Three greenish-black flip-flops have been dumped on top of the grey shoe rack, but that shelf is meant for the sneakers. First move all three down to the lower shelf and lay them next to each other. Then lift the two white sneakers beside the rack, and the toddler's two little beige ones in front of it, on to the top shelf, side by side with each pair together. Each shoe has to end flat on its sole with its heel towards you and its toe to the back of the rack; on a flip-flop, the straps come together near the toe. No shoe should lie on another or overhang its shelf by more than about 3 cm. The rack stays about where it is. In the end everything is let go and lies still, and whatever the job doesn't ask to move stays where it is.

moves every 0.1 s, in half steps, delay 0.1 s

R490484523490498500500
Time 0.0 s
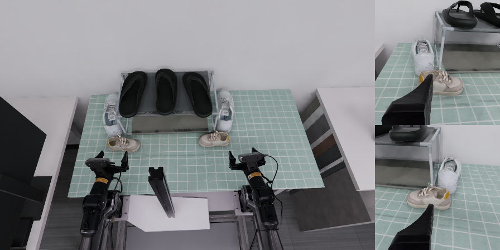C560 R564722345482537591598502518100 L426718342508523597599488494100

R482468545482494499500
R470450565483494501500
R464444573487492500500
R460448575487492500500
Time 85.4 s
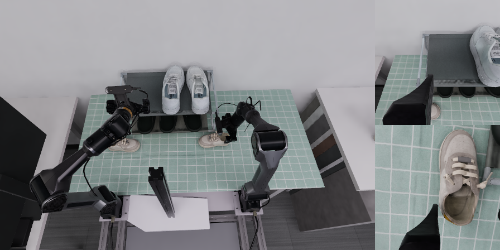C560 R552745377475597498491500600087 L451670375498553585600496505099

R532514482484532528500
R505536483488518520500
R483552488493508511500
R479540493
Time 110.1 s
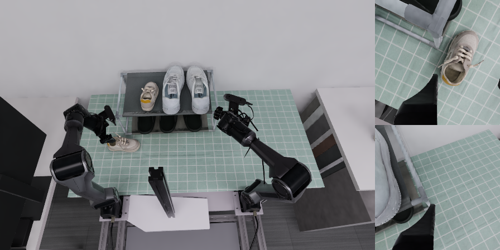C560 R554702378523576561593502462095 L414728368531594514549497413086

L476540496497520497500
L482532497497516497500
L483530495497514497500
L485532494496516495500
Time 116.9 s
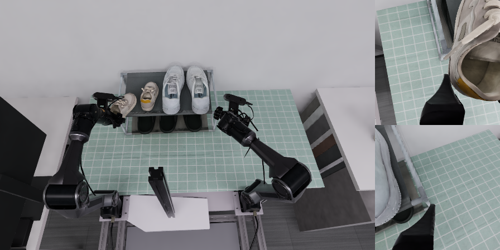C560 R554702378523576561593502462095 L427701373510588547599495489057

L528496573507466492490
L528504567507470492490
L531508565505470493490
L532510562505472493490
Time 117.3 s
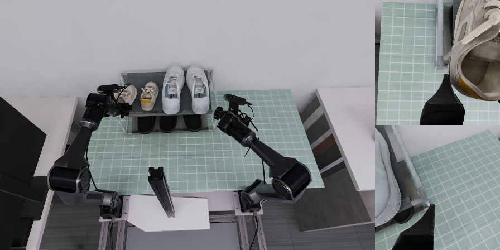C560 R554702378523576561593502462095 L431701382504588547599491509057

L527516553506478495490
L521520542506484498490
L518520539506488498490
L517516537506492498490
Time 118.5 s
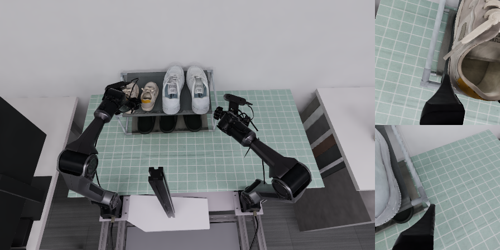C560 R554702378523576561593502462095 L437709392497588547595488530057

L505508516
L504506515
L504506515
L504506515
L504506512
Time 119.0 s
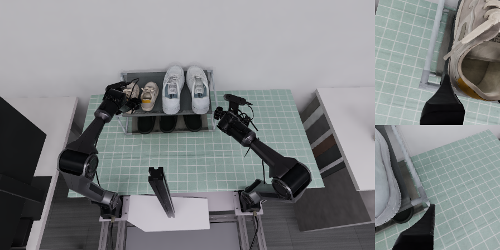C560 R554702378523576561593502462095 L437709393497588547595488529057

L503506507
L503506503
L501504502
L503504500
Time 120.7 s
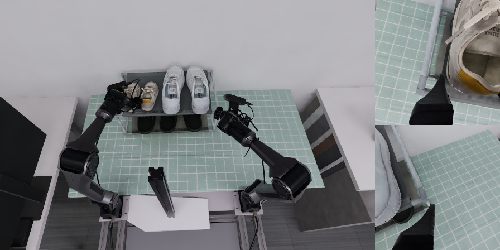C560 R554702378523576561593502462095 L438711394497587549595488528069

L497480448
L496474437
L491472435505504503506
L488474440512508508506
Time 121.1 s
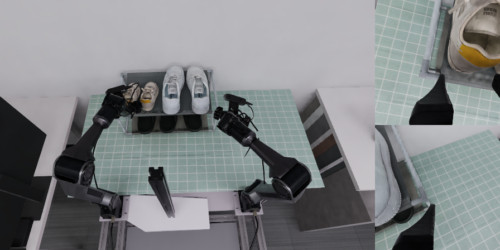C560 R554702378523576561593502462095 L438708386498587549596487526070

L489480460510506510500
L489482473516510510522
L488480479520512509522
L489480480520514509511
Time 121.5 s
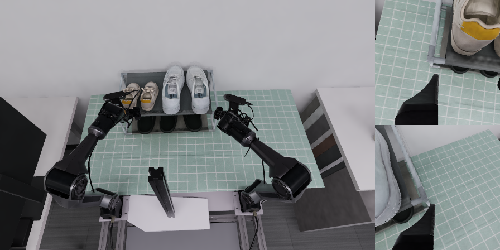C560 R554702378523576561593502462095 L437706379497584554597490521090

L491482489516510507500
L492482491513510507500
L494484489513510507500
L493482488516510507500
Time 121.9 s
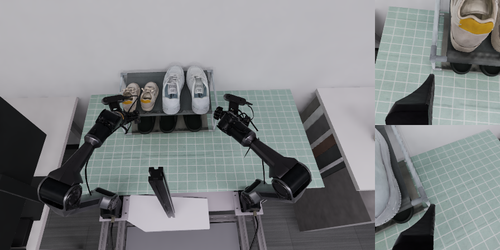C560 R554702378523576561593502462095 L436705377497580560599492515096

L493482488516510507500
L492482486516510507500
L494486492512508506500
L495488497508504504500
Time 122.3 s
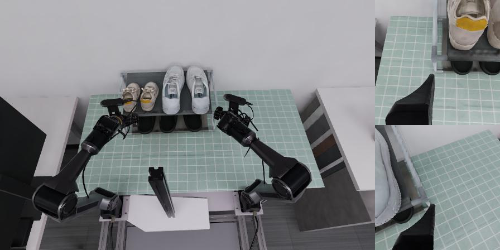C560 R554702378523576561593502462095 L435703374498576565599495509096

L497490500505502503500
L497490500
L497490500
L496492501
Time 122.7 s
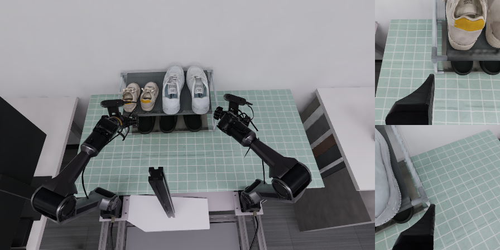C560 R554702378523576561593502462095 L435703374499575566600496507096

L497494500
L497496500
hold
hold
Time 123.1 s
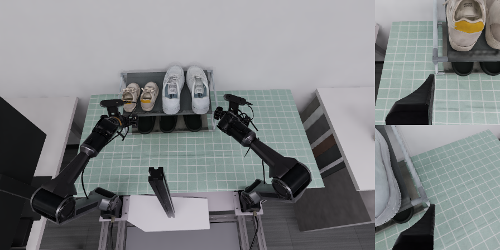C560 R554702378523576561593502462095 L435702374498574567600497506096

hold
hold
hold
hold
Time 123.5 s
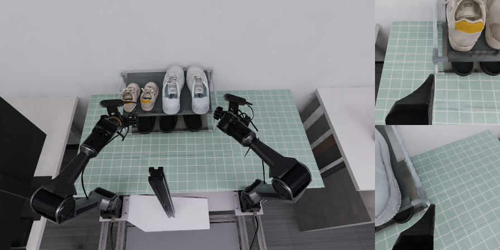C560 R554702378523576561593502462095 L435702374498574568600497506096

hold
hold
hold
hold
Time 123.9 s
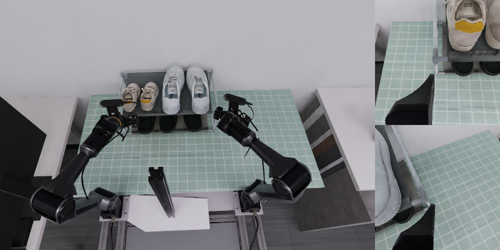C560 R554702378523576561593502462095 L435702374498574568600497506096

hold
hold
hold
hold
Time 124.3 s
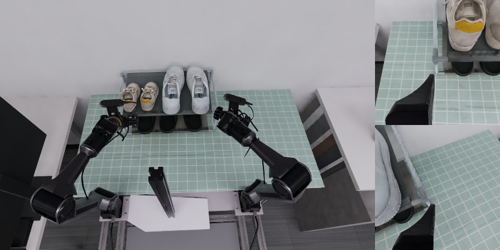C560 R554702378523576561593502462095 L435702374498574568600497506096

done
